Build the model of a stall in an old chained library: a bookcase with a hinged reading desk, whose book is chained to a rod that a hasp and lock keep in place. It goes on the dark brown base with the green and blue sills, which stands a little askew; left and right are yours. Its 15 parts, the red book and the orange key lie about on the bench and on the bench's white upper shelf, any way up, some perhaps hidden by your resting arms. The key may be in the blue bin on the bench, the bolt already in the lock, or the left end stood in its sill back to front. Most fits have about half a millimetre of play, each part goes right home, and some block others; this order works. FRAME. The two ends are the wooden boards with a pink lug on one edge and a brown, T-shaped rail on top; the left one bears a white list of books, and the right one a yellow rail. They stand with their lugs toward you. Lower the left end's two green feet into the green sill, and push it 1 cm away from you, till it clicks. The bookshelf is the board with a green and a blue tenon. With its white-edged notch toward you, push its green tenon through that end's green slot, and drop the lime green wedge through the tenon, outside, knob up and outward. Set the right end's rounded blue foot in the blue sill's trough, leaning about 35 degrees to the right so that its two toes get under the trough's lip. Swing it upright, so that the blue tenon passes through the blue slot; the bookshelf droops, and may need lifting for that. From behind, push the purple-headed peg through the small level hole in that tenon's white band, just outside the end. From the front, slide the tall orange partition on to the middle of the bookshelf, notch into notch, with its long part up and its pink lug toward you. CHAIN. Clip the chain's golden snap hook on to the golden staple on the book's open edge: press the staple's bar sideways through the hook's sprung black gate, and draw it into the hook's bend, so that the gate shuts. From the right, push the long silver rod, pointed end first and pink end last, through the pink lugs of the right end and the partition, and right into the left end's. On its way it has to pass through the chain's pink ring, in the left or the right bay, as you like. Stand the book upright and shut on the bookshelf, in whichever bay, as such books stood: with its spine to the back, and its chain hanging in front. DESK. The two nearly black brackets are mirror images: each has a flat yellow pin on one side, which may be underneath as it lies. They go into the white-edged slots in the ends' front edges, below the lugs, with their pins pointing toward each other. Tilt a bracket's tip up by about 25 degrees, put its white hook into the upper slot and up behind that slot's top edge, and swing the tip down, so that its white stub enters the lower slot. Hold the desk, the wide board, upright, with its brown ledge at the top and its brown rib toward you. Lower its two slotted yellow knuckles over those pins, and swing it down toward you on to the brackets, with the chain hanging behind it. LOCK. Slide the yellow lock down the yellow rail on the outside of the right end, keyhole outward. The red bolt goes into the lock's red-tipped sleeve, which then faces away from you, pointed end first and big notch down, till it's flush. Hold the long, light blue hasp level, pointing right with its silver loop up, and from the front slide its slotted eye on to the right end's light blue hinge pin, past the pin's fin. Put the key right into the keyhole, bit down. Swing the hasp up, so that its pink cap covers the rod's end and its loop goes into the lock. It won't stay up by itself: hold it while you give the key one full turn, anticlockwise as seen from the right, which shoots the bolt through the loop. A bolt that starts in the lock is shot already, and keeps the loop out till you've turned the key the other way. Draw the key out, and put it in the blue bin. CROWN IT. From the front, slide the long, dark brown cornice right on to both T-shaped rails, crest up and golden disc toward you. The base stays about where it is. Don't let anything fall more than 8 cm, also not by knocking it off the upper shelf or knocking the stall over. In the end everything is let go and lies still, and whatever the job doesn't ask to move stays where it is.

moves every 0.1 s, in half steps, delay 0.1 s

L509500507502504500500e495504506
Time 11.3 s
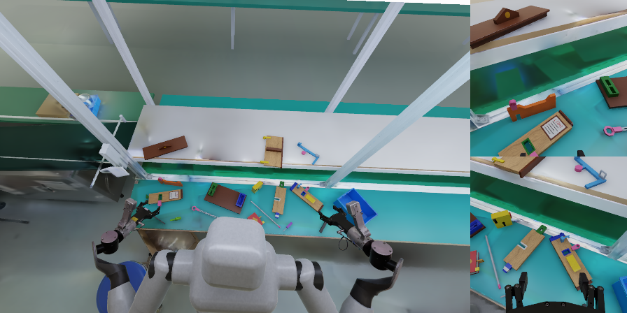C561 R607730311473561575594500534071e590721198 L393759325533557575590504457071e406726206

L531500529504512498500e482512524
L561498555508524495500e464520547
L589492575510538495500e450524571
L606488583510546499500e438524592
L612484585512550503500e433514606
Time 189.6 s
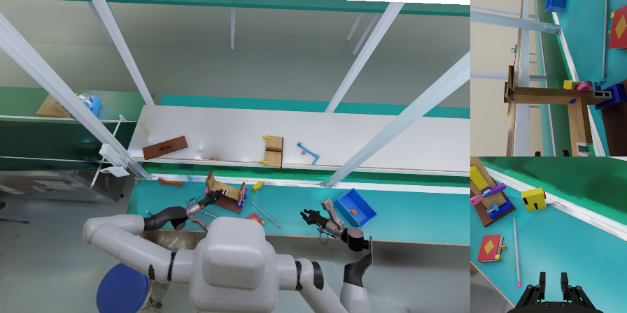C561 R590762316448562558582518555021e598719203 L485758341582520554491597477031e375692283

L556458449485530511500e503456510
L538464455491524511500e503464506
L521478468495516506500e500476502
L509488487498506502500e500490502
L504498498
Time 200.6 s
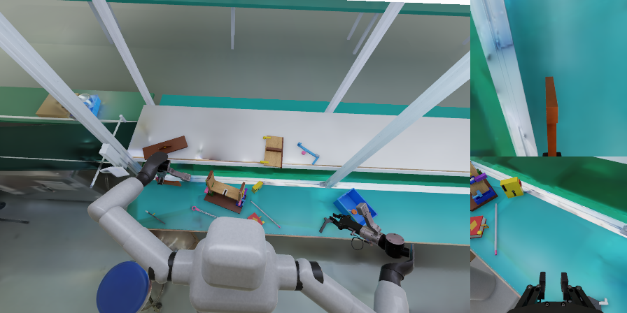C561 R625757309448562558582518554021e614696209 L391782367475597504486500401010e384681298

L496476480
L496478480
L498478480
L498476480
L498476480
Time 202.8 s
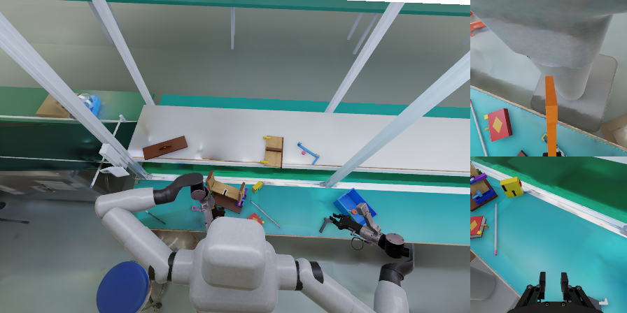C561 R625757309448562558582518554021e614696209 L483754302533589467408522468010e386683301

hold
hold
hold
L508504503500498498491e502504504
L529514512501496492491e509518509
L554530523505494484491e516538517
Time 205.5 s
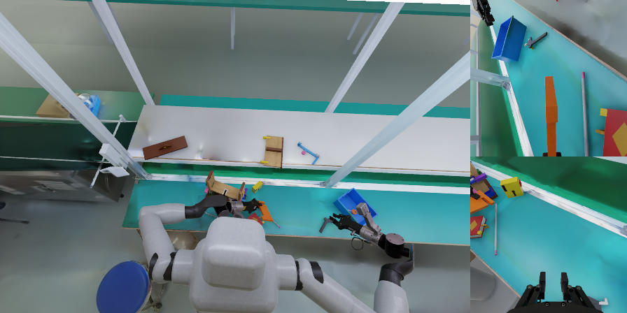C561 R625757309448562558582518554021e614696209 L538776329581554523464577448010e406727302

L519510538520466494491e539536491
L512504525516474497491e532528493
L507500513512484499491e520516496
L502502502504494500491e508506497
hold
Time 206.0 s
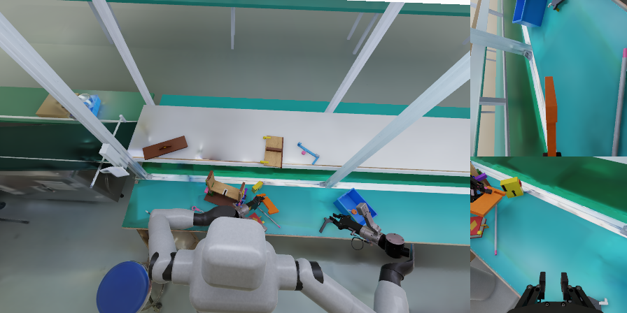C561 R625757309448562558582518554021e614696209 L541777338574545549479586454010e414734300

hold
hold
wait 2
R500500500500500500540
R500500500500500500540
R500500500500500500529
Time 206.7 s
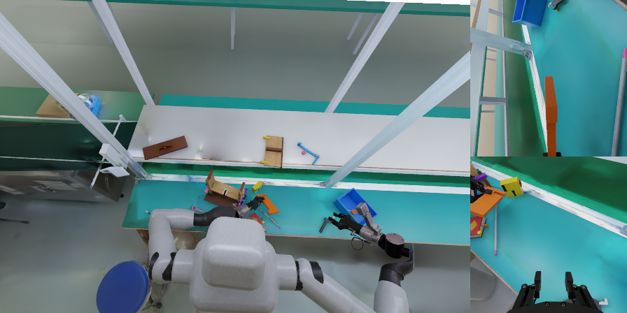C561 R625757309448562558582518554043e614696209 L541777337574545550479586453010e414734300

R500500500500500500510
hold
hold
hold
R485518489506504503500e484514481
R446548477523516514500e445546445
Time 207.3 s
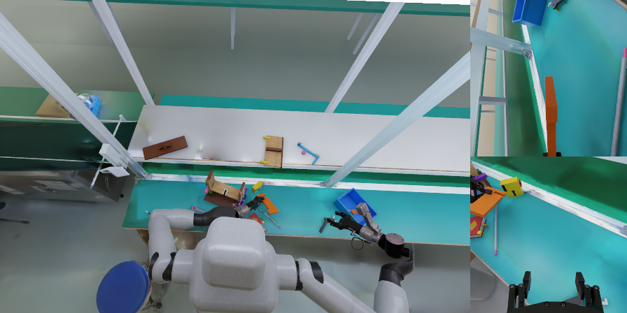C561 R624757309448562559582517554062e612697207 L541777338574545550479586453010e414734300

R404560478538526525500e411572421
R405540490534522525500e419564441
R448512501517510515500e460534475
R486500503505502506500
hold
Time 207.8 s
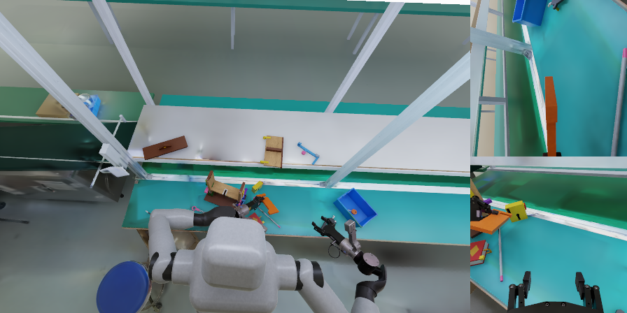C561 R609766306451540577587518546062e599707196 L541777338574545550479586453010e414734300

hold
hold
R494510499502502500500e494506497
R481528494504506504500e477520490
R461552489509514509500e456538484
R435566496513518513500e436554481
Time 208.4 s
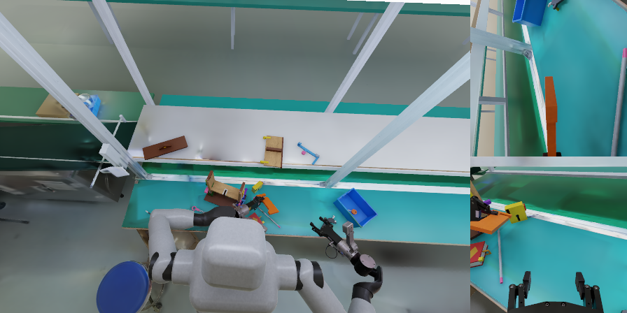C561 R606769306453537580588518543062e595711195 L541777338574545550479586453010e414734300

R402570505518520519500e418566485
R372558523524522524500e405574492
R347540541529520528500e398576503
R336510558531518529500e397572515
R341482566531516531500e401562521
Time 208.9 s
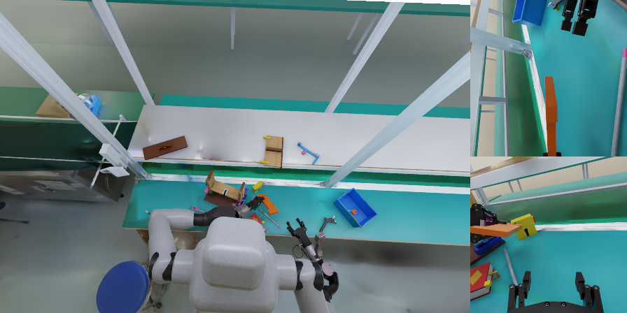C561 R577784311464512593591527531062e574726193 L541777338574545550479586453010e414734300

R359460564529514528500e414550526
R390456554524512522500e434536524
R433466534515506515500e459522518
R473486514506502505500e485510509
R496496504
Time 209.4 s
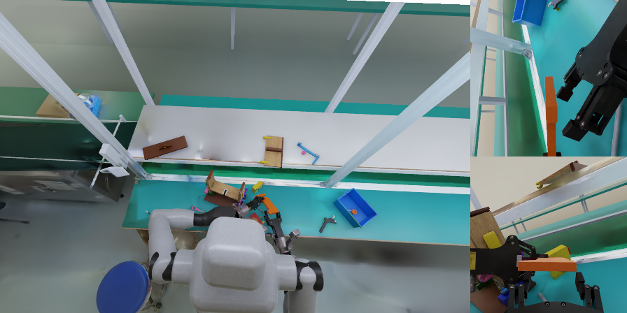C561 R550776323473488596588538529062e558736198 L541777338574545550479586453010e414734300

hold
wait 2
R494498523e511510513
R483494562500498502500e533528535
R478490568e540530541
R487490537e522516524
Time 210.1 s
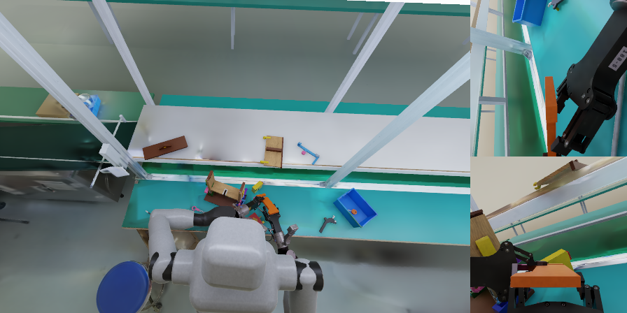C561 R548776330474488596588539529062e560739201 L541777338574545550479586453010e414734300

R495498508
hold
hold
hold
R500500500500498500460
R500500500500498500460
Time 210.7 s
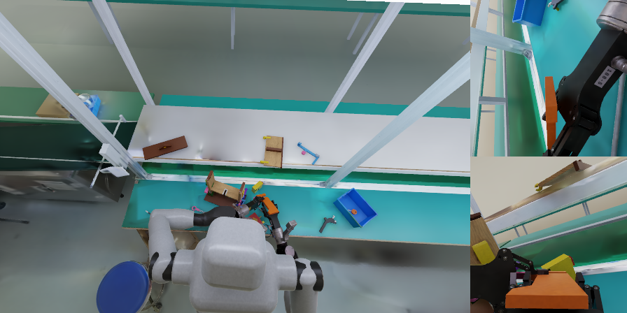C561 R547775333473487595587539530056e563741204 L541777338574545550479586453010e414734300

R500500500500500500460
R498500498500500500460
R498500498500500500460
R500500500500500500460
hold
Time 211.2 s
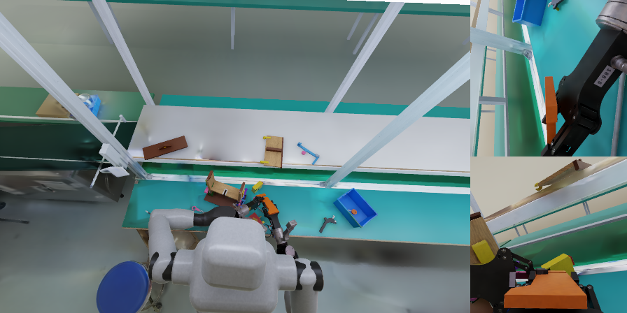C561 R547775333473488595587539530048e563741204 L541777338574545550479586453010e414734300

hold
hold
hold
L500500500500500500520
L500500500500500500520
L500500500500500500516
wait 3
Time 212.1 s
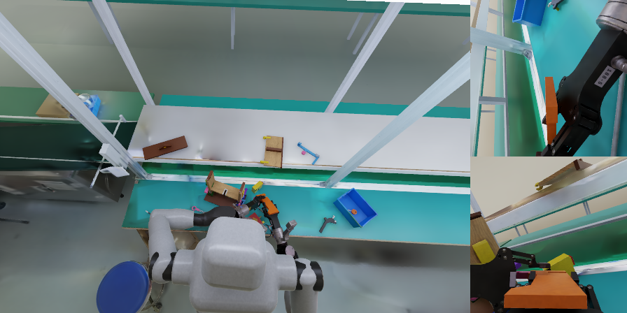C561 R547775333473488595587538530048e563741204 L541777338574545550479586453028e413733300

L481492490e482494496
L443470465e440478483
L417450443e413464471
L431452448e427468472
L468476473e467484485
L493496491
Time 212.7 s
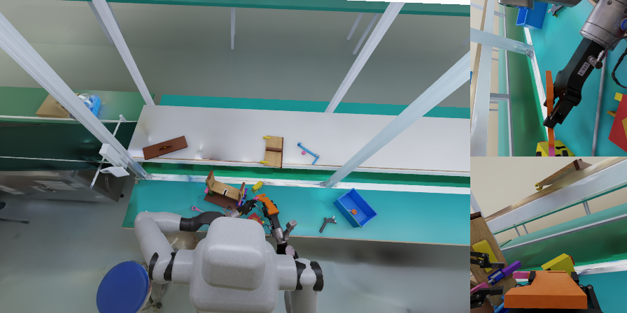C561 R547775333473488595587538530048e563741204 L528769329574545550479586453028e401728296

hold
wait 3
Le500502498
L502504496492498499500e501508494
L505510494484496497500e505516488
L509514491476494496500e508526481
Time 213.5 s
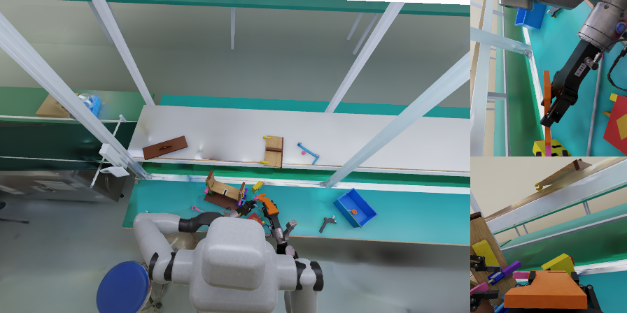C561 R547775333473488595587538530048e563741204 L527770328574547549480584450028e400729294

L509520489467490495500e512532473
L511522485463488493500e513538465
L510524479457488492500e516542454
L510524475449488488500e515544446
L508520471444486485500e517544438
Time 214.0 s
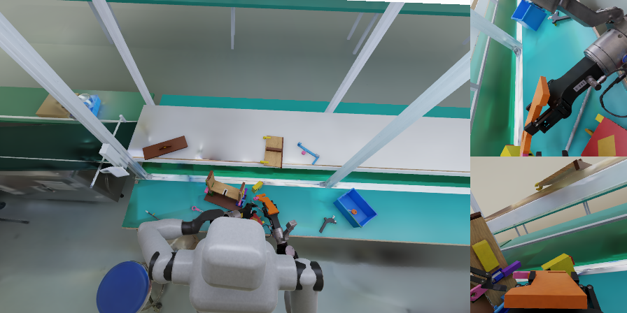C561 R547775333473488595587538530048e563741204 L530776323573558536489562423028e403738285

L505516469442486483500e518544428
L503512464438486479500e519542420
L497506466436484475500e521536414
L489502467435484473500e520530408
L479496472435482472500e520524404
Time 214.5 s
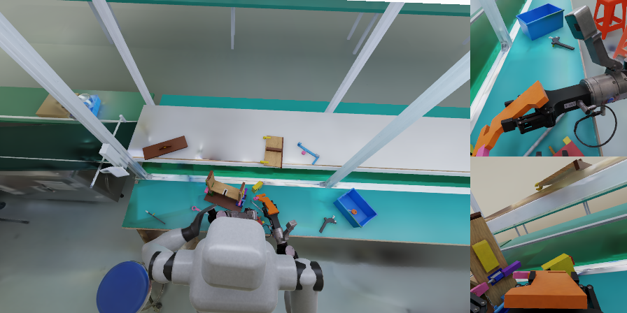C561 R547775333473488595587538530048e563741204 L530778313581558511506511401028e408748266

L470490477437480467500e519516400
L460486483441478467500e519508398
L449488490443476467500e521500400
L439488495449474466500e520492402
L428490498455472468500e518484404
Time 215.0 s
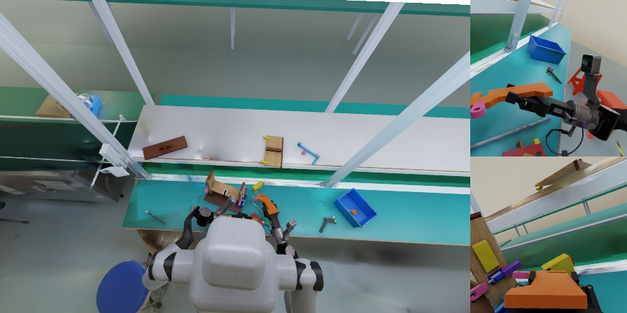C561 R547775333473488595587538530048e563741204 L521774307595532500516454413028e413750242

L419492497459474469500e518478410
L416494499465474471500e517476420
L416496499472472474500e514472427
L419500497476474480500e512472435
L427500494481478484500e511474447
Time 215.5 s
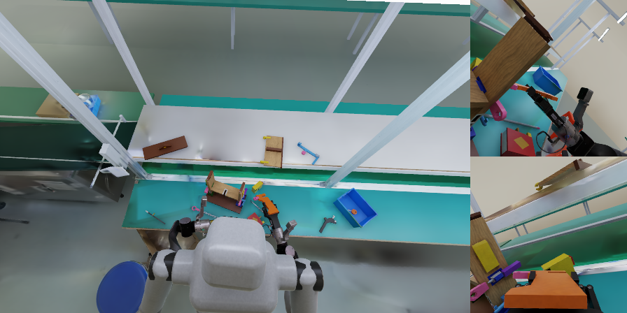C561 R547775333473488595587538530048e563741204 L501770306598507516516425436028e417745222

L437500495485482487500e510478459
L451502496489488493500e508482471
L472502496494492497500e505490484
L488500499e501494492
hold
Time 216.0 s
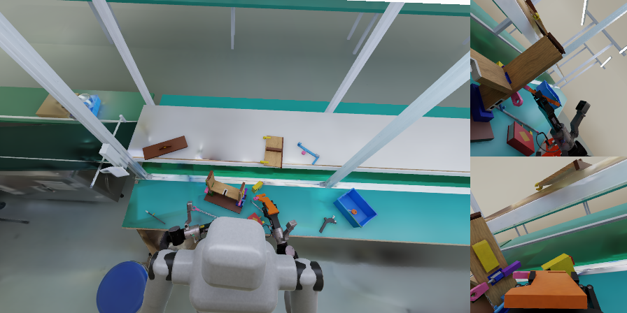C561 R547775333473488595587538530048e563741204 L490770305596501526516418446028e419741213

hold
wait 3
L488504503502498504500e496498500
L457516512503496514500e486492497
L415528519504492526500e470482497
L376532527509488537500e455472494
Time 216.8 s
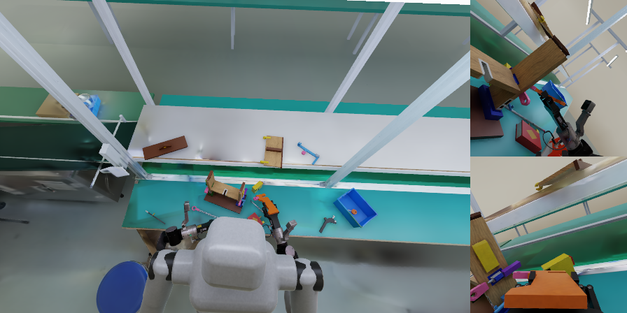C561 R547775333473488595587538530048e563741204 L483772306595507529523420445028e417739213

L346528533512486547500e447464493
L327514537515488555500e441458495
L321494540517490557500e438454499
L325472543519492557500e440452501
L341456542519494557500e444452505
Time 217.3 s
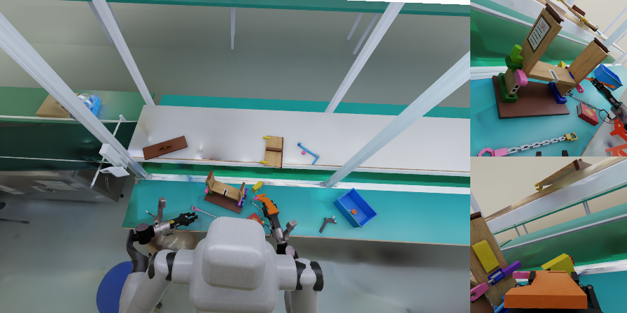C561 R547775333473488595587538530048e563741204 L442775316580542543560446441028e403730212

L363446540518496551500e450454506
L392442533518500543500e459460508
L422450527513500531500e471470509
L455468518508500519500e482482506
L483488508503500508500e492492503
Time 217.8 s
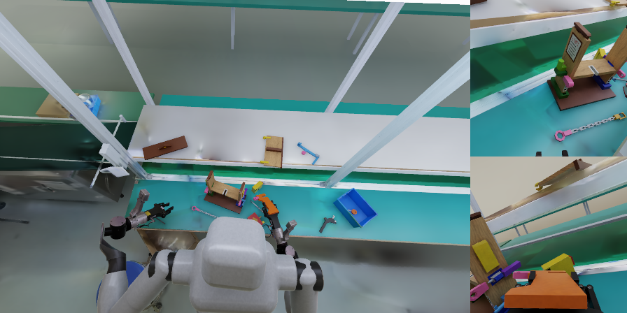C561 R547775333473488595587538530048e563741204 L414762325560561552575480437028e393720213

hold
hold
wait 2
R501494506500498502490e508502503
R506476524500490504490e531504515
R510450545503482508490e565508532
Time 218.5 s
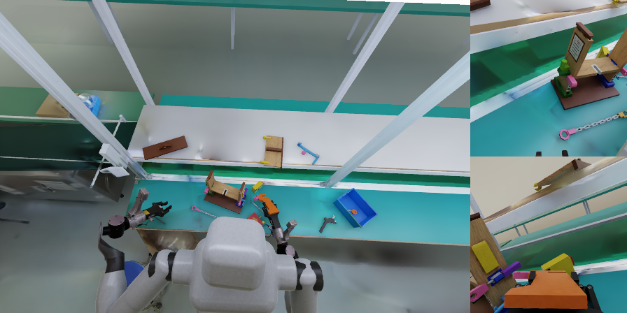C561 R548775334472488595586540531048e566741205 L413761325559562552575482437028e392720213

R510420563505474512490e591506548
R498400568503464514490e606500563
R485380562503456512490e615488574
R470368547501450510490e615474578
R458368530499450508490e609460579
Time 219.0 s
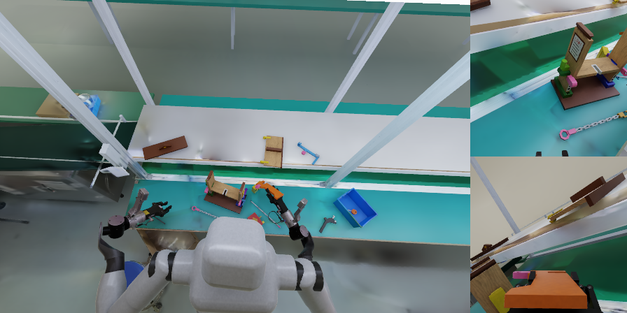C561 R548752349447483583567552553048e588740218 L412761325558562552575482437028e392720213

R455378510498452504490e595452572
R455398494496456500490e578450562
R465422487496466500490e556456545
R477452488498480498490e532470527
R490482495500492498490e513488511
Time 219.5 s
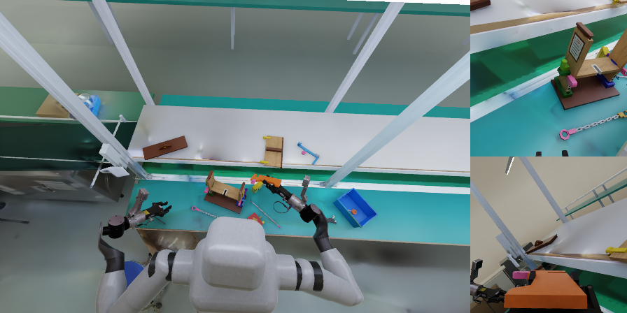C561 R538727349422483560541558570048e608730232 L412761325558562552575482437028e392720213

R498496500
hold
hold
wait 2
R496498502e500500502
R486500505498498500490e499504510
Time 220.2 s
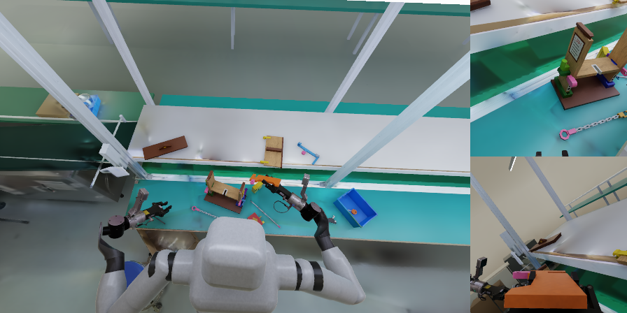C561 R537726349420483558540558571048e609729234 L412761325558562552575482437028e392720213

R471502511494496503490e496512520
R451500516492494505490e491518533
R433498520490490503490e488522545
R417496517488486501490e487524557
R401492515488484501490e486522567
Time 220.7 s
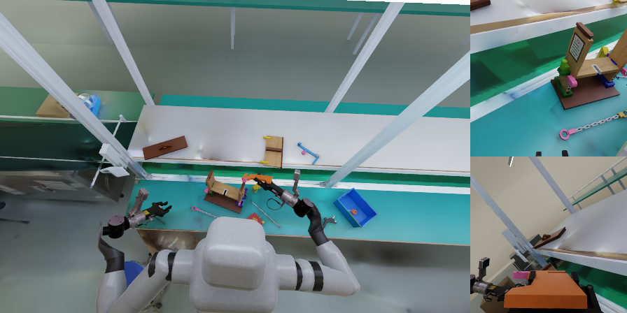C561 R525727352417487555535564568048e608732242 L412761325558562552575482437028e392720213

R384494506490480497490e483518578
R371496495491474491490e482512588
R364498484493472485490e478504598
R363502470494470476490e477494602
R368510455497466470490e477482606
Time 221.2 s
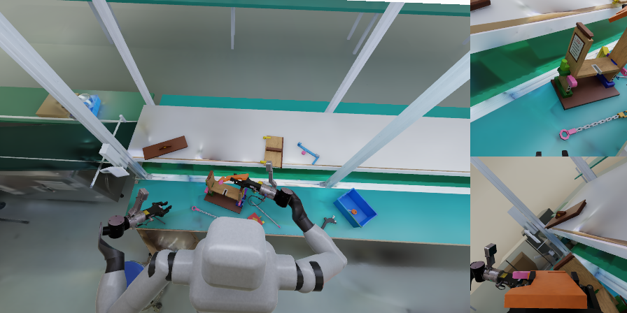C561 R494729351407501538528569567048e603734263 L412761325558562552575482437028e392720213

R379520446503466464490e475468609
R397536443506468455490e475456607
R419548441510470451490e475446603
R445560449516472448490e474436595
R474568458519474444490e475428586
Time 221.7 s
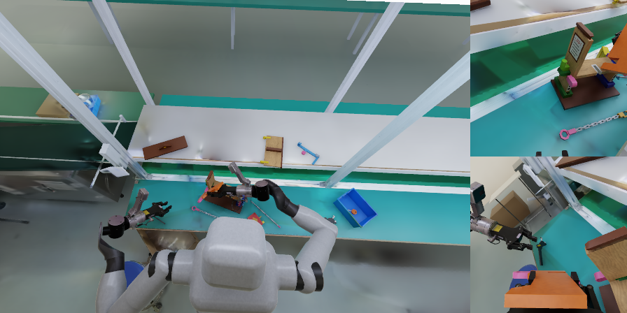C561 R468740337408538512533556576048e597725288 L412761325558562552575482437028e392720213

R500570474523478444490e477422576
R519566490525482446490e477422564
R537562505524486448490e479424554
R546550516524488454490e482428542
R550538522523490460490e485436531
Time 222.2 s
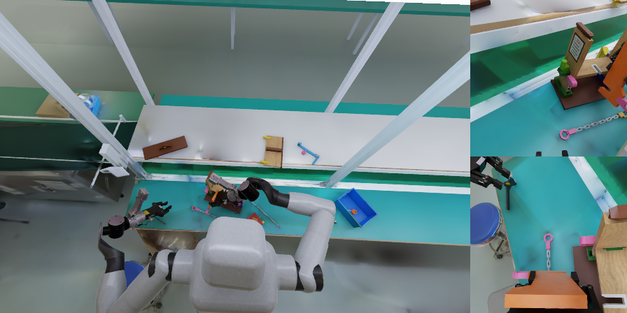C561 R472759333435576509538522590048e592707305 L412761325558562552575482437028e392720213

R546528524519494466490e486446523
R536518521514496475490e489460517
R521508514509498485490e493476509
R507502507504500496490e498490504
hold
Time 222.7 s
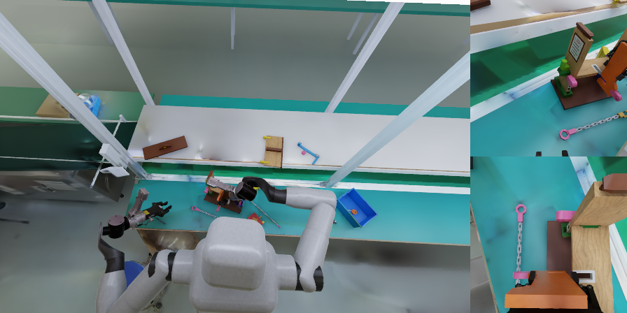C561 R481765337453587517537502593048e589696310 L412761325558562552575482437028e392720213

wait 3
R500498500
R500496500
R500498504
R503498506e500478504
R503498506e498474504
R505500506
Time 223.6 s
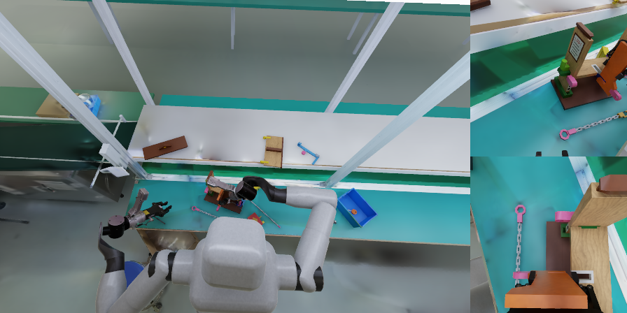C561 R481764338453587517537502593048e589694310 L412761325558562552575482437028e392720213

R502500504
R503500506
R503500506
R503500506e498482502
R503500506e498480502
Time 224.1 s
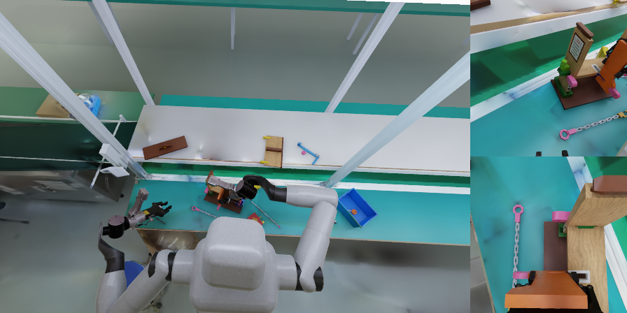C561 R482764339453587517537502593048e589692311 L412761325558562552575482437028e392720213

R503500506
R502500504
R502500504
R503500506
R503500506
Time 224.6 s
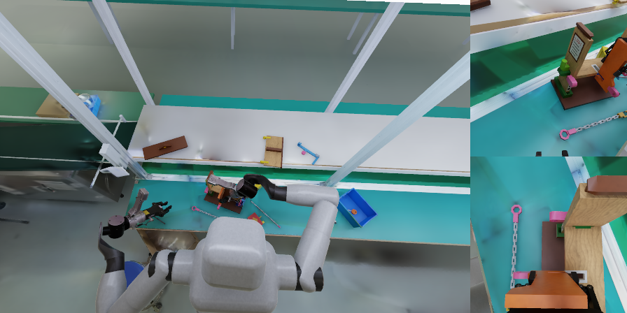C561 R482764340453587517537502593048e589690311 L412761325558562552575482437028e392720213

R503500506
R505500506
R505500506e500486502
R505500506e500486502
R502500504
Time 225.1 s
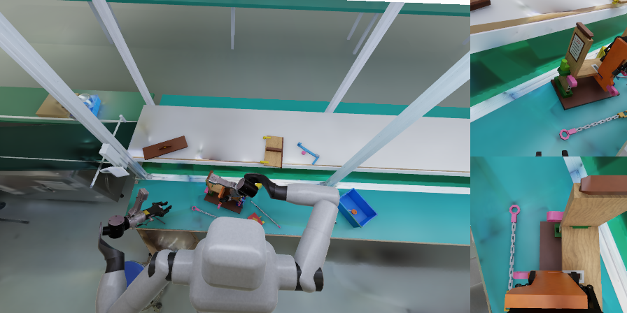C561 R483764341453587517537502593048e589689311 L412761325558562552575482437028e392720213

hold
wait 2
R505500510
R508500519
R510500527
R508500519
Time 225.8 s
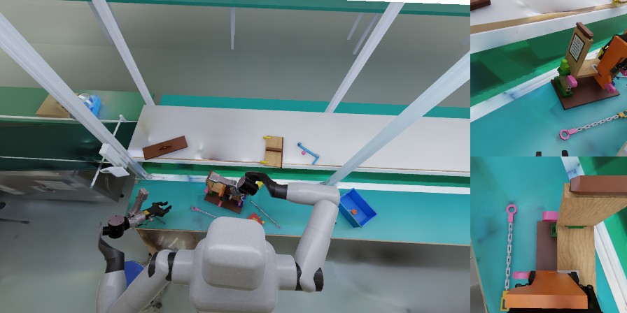C561 R484764344453587517537502593048e589688311 L412761325558562552575482437028e392720213

R507500515
R507500513
R507500515
R508500517
R510500517
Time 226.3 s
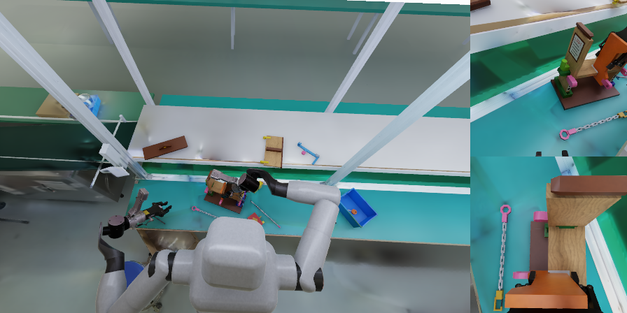C561 R485764347453587517537502593048e589687311 L412761325558562552575482437028e392720213

R507498515
R507498515
R507500513
R507500513
R505498512
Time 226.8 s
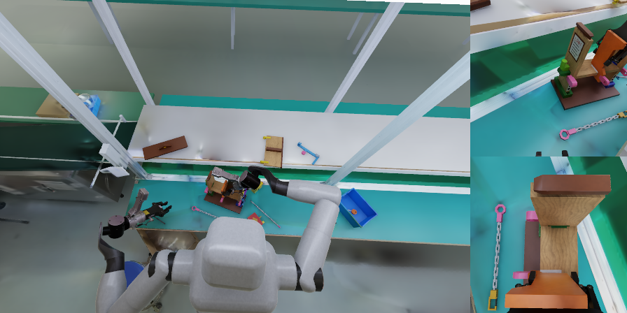C561 R486764350453587517537502593048e589686311 L412761325558562552575482437028e392720213

R505498512
R505498512
R505498512504500500490
R505498510
R503498508
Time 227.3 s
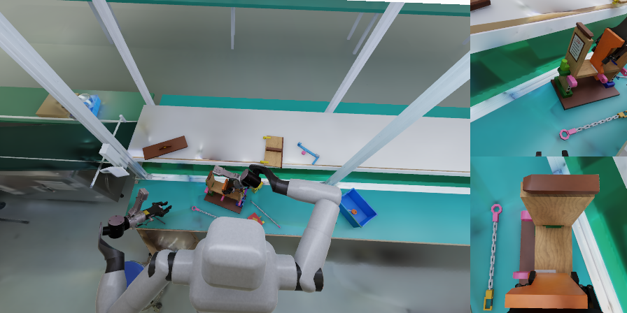C561 R487764352453587517537501593048e589686311 L412761325558562552575482437028e392720213

R503498508
R503498510
R503498510
R503498510
R503498508
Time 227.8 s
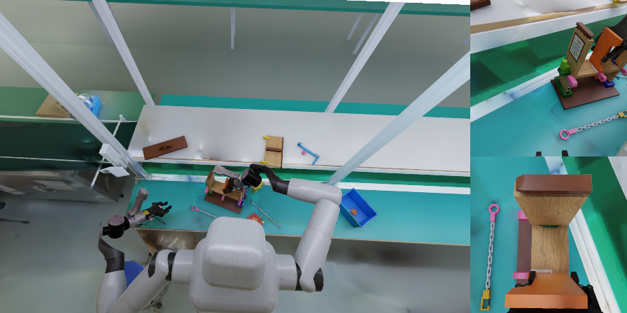C561 R488764353453587518537501593048e589686311 L412761325558562552575482437028e392720213

R503498508
R503498510
R503498510
R503498508
R503498508
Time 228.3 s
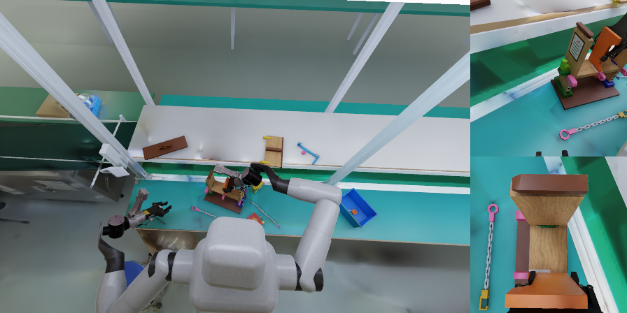C561 R488764354453587517537502593048e589685311 L412761325558562552575482437028e392720213

R503498506
R503498506
R503498506
R503498506
R503498506
R503498506
R502498504
R502498504
R502498504
R500500504
R500500504
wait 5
R500500502500500500519
R500500498500500500519
R498500496498500500516
